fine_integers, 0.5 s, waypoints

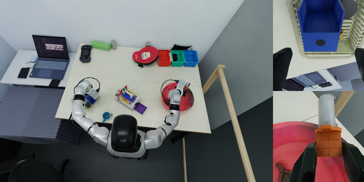R 400 -389 160, 55 -66 -50, -60 -74 31, 29. L 327 328 137, 12 22 -97, -90 44 -1, 73. Camera -127 -45 1083, 47 1 -88, 6 -100 2
39957,-38854,15957,22407,-5811,10821,2898,32710,32849,13734,-15419,24715,1881,7306

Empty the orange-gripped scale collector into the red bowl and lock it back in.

40330,-31508,18439,17833,2857,11052,1570,32714,32904,13741,-15457,24739,1935,7320
